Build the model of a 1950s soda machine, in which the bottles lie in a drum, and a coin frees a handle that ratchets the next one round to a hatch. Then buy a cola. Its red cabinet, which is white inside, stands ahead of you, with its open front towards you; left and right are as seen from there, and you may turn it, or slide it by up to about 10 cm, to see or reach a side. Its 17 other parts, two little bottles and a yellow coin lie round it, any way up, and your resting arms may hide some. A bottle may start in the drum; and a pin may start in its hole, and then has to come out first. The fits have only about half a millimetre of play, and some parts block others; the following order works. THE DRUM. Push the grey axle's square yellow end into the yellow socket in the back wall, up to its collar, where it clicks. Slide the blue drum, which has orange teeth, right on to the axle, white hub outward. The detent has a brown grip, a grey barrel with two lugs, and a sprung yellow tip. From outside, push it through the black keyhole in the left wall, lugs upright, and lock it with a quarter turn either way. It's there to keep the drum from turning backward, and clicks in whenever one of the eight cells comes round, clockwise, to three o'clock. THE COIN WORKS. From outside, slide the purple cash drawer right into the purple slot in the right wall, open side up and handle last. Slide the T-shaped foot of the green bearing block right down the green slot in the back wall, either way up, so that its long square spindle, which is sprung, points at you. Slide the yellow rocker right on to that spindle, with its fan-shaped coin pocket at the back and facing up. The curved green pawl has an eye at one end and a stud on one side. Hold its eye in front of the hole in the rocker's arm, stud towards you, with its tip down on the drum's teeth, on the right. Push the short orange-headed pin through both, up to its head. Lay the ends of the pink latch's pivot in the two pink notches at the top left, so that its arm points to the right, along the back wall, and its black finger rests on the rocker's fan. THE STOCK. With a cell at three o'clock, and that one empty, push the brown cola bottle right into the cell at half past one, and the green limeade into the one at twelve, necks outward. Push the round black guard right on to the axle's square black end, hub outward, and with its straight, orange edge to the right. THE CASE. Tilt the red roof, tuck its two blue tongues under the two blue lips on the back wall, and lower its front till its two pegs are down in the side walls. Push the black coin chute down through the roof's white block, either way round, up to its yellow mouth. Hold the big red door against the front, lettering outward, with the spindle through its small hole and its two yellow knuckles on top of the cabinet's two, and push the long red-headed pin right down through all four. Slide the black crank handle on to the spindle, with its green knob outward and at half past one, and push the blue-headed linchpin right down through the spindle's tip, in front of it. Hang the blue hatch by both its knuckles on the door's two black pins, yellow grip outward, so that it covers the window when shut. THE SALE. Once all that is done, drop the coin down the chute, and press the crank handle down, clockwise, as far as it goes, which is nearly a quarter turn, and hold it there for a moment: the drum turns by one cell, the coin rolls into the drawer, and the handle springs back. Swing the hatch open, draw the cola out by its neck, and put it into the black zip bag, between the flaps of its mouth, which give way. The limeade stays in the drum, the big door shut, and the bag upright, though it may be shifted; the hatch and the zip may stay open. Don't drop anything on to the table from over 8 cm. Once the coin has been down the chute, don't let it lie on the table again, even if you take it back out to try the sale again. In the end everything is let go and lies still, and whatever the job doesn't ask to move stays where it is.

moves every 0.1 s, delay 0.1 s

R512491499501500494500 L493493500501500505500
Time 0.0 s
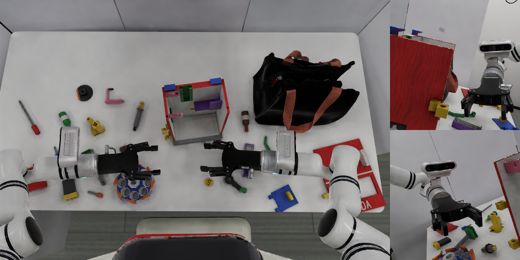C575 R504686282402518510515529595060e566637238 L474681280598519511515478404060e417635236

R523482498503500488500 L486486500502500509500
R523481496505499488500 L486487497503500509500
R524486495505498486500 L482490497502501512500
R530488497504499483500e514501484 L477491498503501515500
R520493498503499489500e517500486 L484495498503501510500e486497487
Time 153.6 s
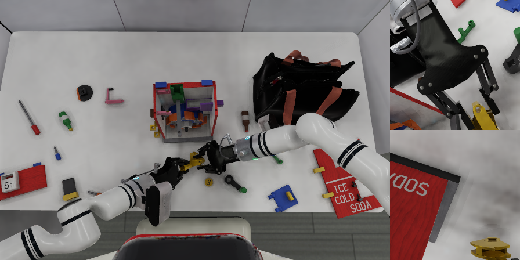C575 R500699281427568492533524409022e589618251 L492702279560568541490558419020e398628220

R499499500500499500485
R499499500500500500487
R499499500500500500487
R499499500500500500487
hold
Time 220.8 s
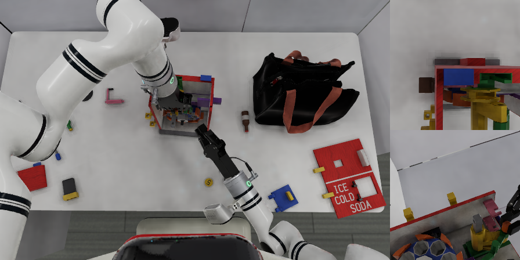C575 R501675300444488582529404506017e571640217 L488664307514599496599486490011e439595276

L499500501
L499500502
L499500502
L500500503
L500500500
L500500500
hold
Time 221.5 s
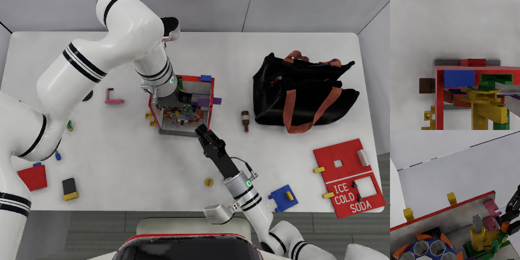C575 R501675300444488582529404506017e571640217 L488664307514599496599486490011e439595277

hold
hold
L500500500500500500514
L500500500500500500508
L500500500500500500505
hold
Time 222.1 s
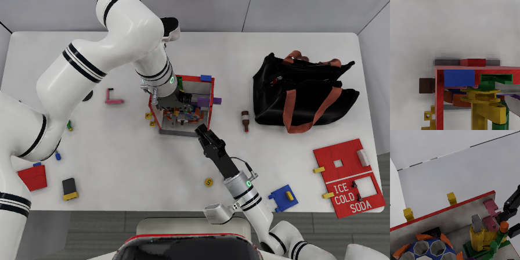C575 R501675300444488582529404506017e571640217 L488664307514599496599486490019e439595276

hold
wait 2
L499500497
L499500495
L499501494
L499501494
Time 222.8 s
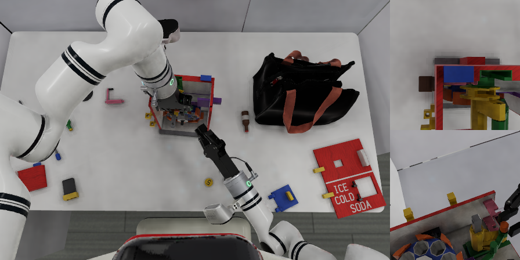C575 R501675300444488582529404506017e571640217 L488664306514599496599486490018e438596276

L498501494
L498501493
L499501496499500500481
L499501498500500500481
L500500499500500500492
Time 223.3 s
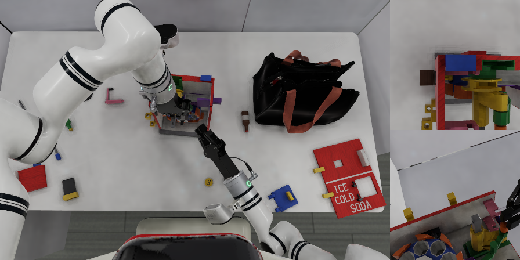C575 R501675300444488582529404506017e571640217 L487665304514599496599486490004e437597276

hold
hold
hold
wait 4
L501500501
hold
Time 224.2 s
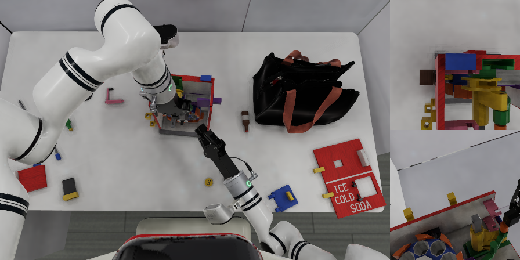C575 R501675300444488582529404506017e571640217 L487665304514599496599486490000e437597276

L501500502
L501500502
L501500502
L501500502
L501500502
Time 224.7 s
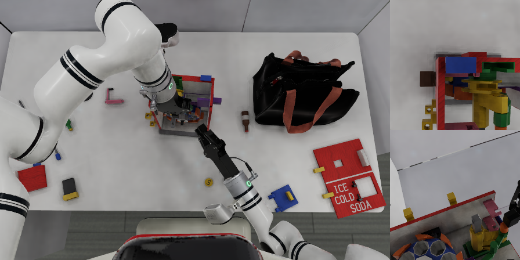C575 R501675300444488582529404506017e571640217 L487665305513599496599486490000e437597276

L501500502
L502500503
L502500503
L500500500
hold
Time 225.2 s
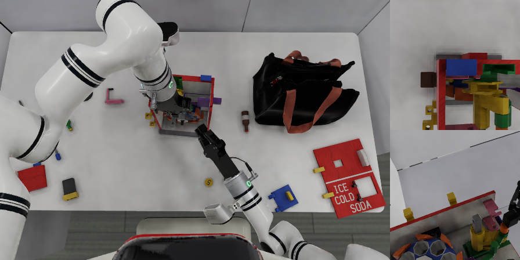C575 R501675300444488582529404506017e571640217 L487665305513599495599486490000e438596276

hold
hold
hold
L499494498
L498488495
L488484493502506501514
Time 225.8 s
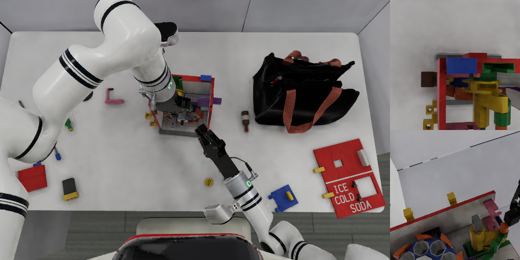C575 R501675300444488582529404506017e571640217 L487663305513599496599487490000e436596276

L479483493504512501506
L473491495505515501506
L472500496506516502500
L470506496506517502506
L470507497506518502500
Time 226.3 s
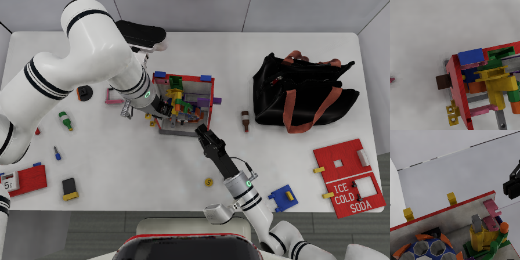C575 R501675300444488582529404506017e571640217 L476659302511599503593491465007e426596275

L469509499506517503507
L470510501506517503505
L469512505506516504507
L469513507506516504505
L470515509506516504507
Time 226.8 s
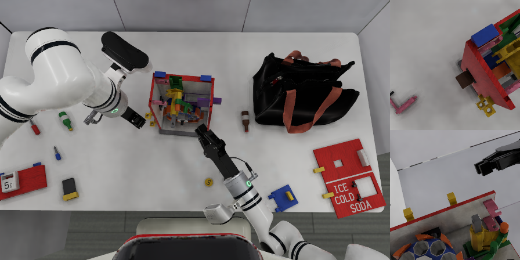C575 R501675300444488582529404506017e571640217 L461664302507599510576501435017e413599269

L469516511506516505505
L470518513506516505506
L471519515506516505500
L480513509504509503500
L481513510503508503500
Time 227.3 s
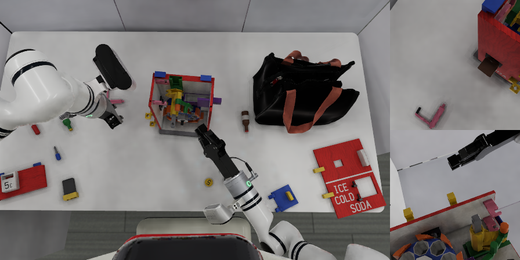C575 R501675300444488582529404506017e571640217 L448672308504598519553514417026e403601263

L478517515504513505500
L480515513504509504500
L482515514504509503500
L479519517504512505500
L479518514503509505500
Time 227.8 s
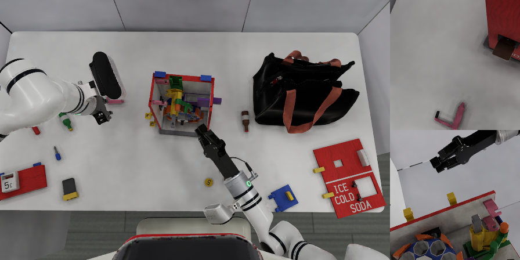C575 R501675300444488582529404506017e571640217 L439680315502597525534523409026e399603259

L482516515503509504500
L483516516503510504500
L483516514503508504500
L489512510502506503500
L492510508501505502500
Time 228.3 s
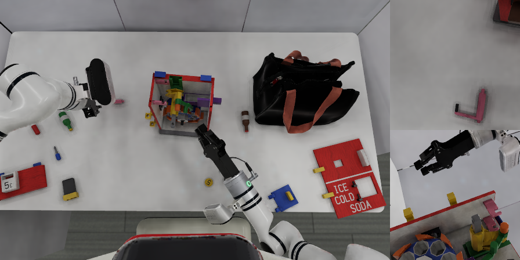C575 R501675300444488582529404506017e571640217 L429688322499595530516530406026e398604256

L493508507501505502500
L494507506501504502500
L495506505501503501500e502506498
L496505504501502501500e502506497
L497505503501502501500
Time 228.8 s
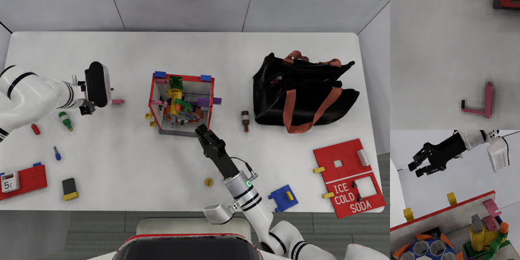C575 R501675300444488582529404506017e571640217 L426691325499595532508532406026e398606256

L497504503
L496504503500502501500
L496505503500502501500
L499503502
L502501501
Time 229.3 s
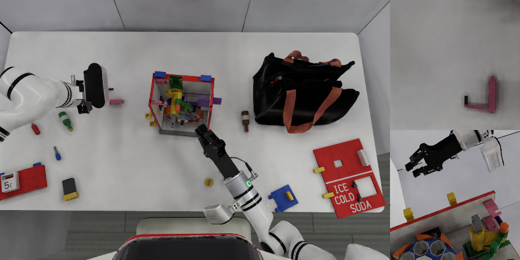C575 R501675300444488582529404506017e571640217 L424693327498594533505533406026e399607256

L502500500
L502500500
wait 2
L510513502
L517525505
L522530505
L516519505
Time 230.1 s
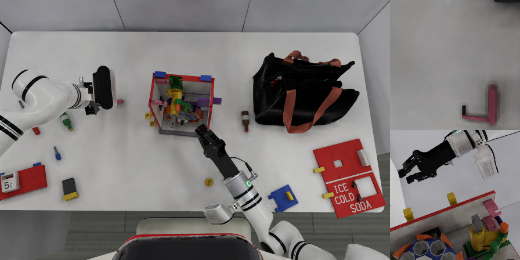C575 R501675300444488582529404506017e571640217 L428700328498595532505532406026e403610257

L513517504
L511517505
L512518503
L510513503
L505510503
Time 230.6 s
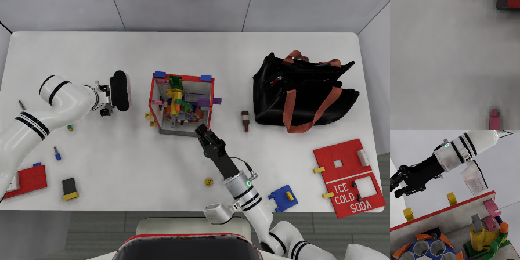C575 R501675300444488582529404506017e571640217 L434709330498595532505532406026e410614259

L502509504
L501508504
L502507503
L502506502
L501504501
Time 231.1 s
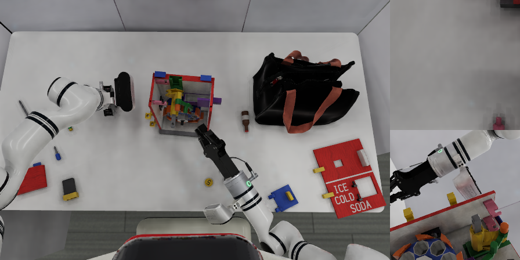C575 R501675300444488582529404506017e571640217 L434713331498594533504533406026e414616260

L501504501500501499492
L501504501500501499492
L501504501500500499490
L502503501500499500494
L502501501500499500483
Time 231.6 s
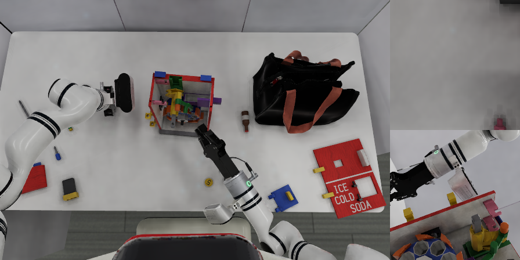C575 R501675300444488582529404506017e571640217 L434715332498594533504533406015e415617261

L502500500500500500486
L500500500500500500490
L499500500500500500490
L499500500500500500490
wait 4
L500494500
L501489500
L502476498500503501490
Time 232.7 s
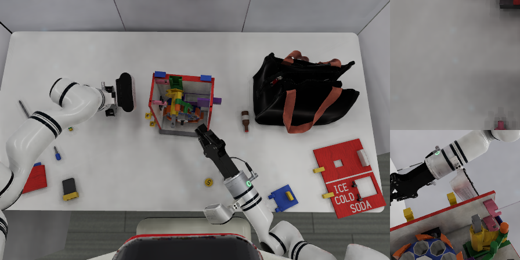C575 R501675300444488582529404506017e571640217 L435714332499595533504533406011e415616261

L504467494499507502490
L506456489498511503490
L509449484497513503490
L513446485497516503490
L513446485497517503490
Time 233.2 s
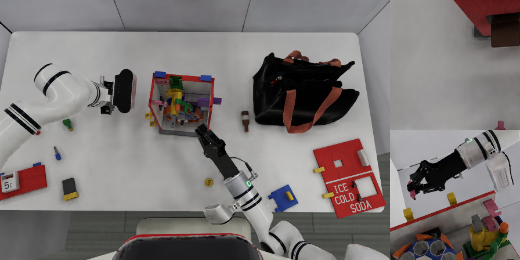C575 R501675300444488582529404506017e571640217 L440694326501596529486529405011e407608262

L515448485497517502490
L515449486497516502490e498478508
L515453487497516502490e502480509
L517457486498517502490
L517460487498517502490
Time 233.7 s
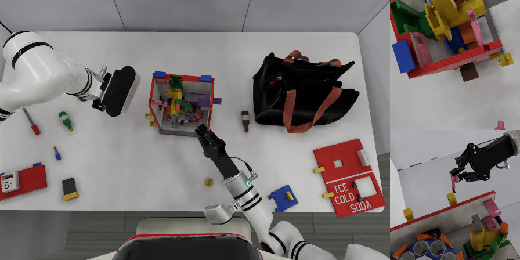C575 R501675300444488582529404506017e571640217 L448669319505597523456523413011e404595266

L517462489498518501490
L517467491498517501490
L517471492498517501490
L517476493498517501490
L517479494498517500490
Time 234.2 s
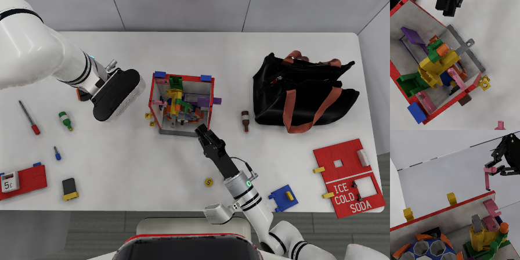C575 R501675300444488582529404506017e571640217 L456653313509598517430518431011e408585270

L518484496498517500490
L518488497498517500490
L519493498498517500490
L519497498498517499490
L519502499498517499490
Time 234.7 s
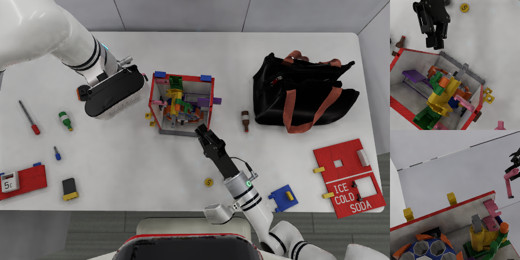C575 R501675300444488582529404506017e571640217 L464646313513599511412516456011e414581274

L518505500498517499490
L519508502499517499490
L519510503499517499490
L518512503499516498490
L516511503499513498490
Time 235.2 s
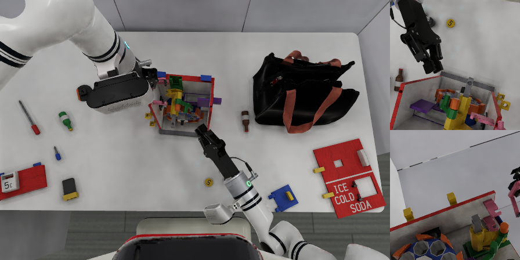C575 R501675300444488582529404506017e571640217 L472650314517598504403517485011e421582276

L512510502499510499490
L510508502499509499490
L508507502500507499490
L507505501500505500490
L506504501500505500490
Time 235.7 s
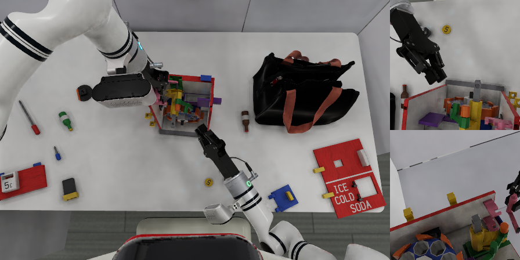C575 R501675300444488582529404506017e571640217 L477654315519598500402519501011e426584277

L505504502500504500490
L505505502500504499490
L505505501500504499490
L503503500
L502501500
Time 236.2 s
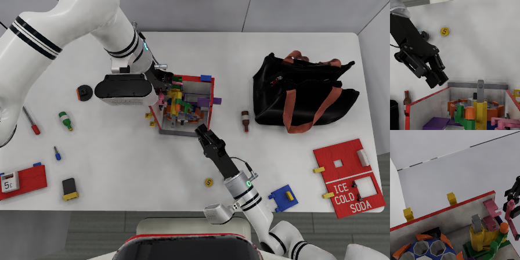C575 R501675300444488582529404506017e571640217 L479656316520598499402520508011e429584278

hold
hold
hold
L501502501
L501505502500501500490
L501506502
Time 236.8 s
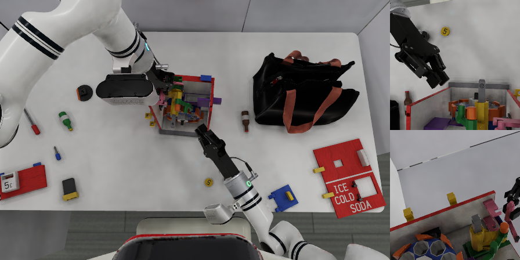C575 R501675300444488582529404506017e571640217 L480657316521598498403521509011e430584278

L500506502
L500506502
L499506502
L499505501
L499504501
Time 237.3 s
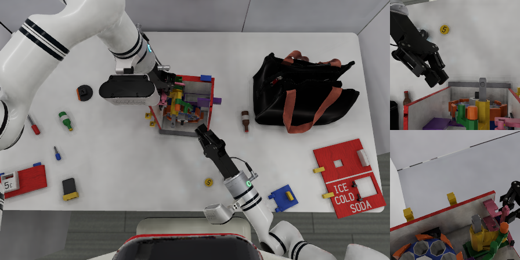C575 R501675300444488582529404506017e571640217 L480659317521598498403521510011e431586278

L499504501
L499504501
L499504501
L498505501
L498505500
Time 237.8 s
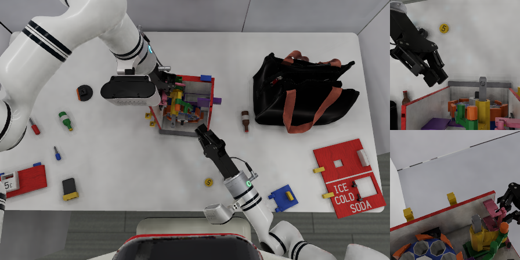C575 R501675300444488582529404506017e571640217 L480661318521598498403521510011e431586278

L498504500
L499504500
L500504500
L500504500
L500504500
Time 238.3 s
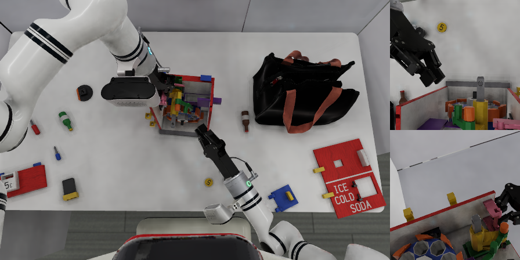C575 R501675300444488582529404506017e571640217 L480663318520598498403520509011e431587278

L500504500
L500502500
L500501500
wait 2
L500501500500500500514
L500501500500500500508
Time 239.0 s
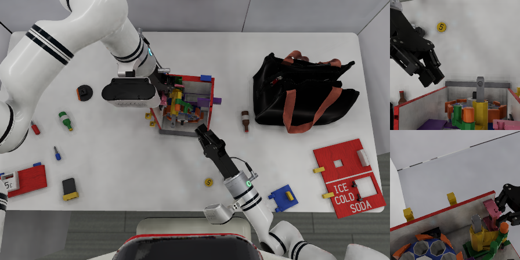C575 R501675300444488582529404506017e571640217 L480663318520598498403520509011e431588278

L500500500500500500505
L498502500
L498502500
L498502500
L498502500
L498502500
L498502500
L498502500
L498502500
L498502500
L498502500
L498502500
L499497500
L500492500
L498488500
